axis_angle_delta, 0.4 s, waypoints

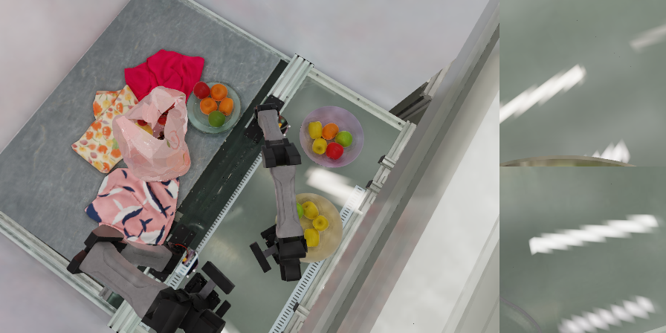R 193 -353 202, 25 -6 -97, 96 -11 26, 74. L 311 -15 49, -3 1 -100, -89 45 3, 58. Camera 170 -58 1053, -10 16 -98, 84 55 0

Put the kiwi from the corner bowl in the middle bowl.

right position: 0.0 0.0 0.0; rotation: -0.80 -0.43 -0.42 0.1
left position: 0.6 -0.2 -0.1; rotation: -0.11 -0.96 0.26 1.9; gripper: 5.1
